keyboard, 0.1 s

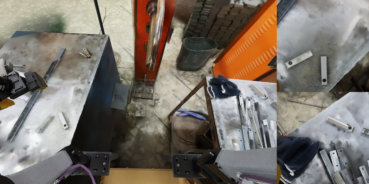R 516 324 235, 28 89 35, 76 1 -65, 93. L -386 352 172, -15 96 24, 82 -2 58, 93. Camera 539, -1 89 45, 100 1 0

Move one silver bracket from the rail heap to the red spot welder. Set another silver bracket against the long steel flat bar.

R> d10 f5 s5 e2 L> a2 f5 s4 k1 q1
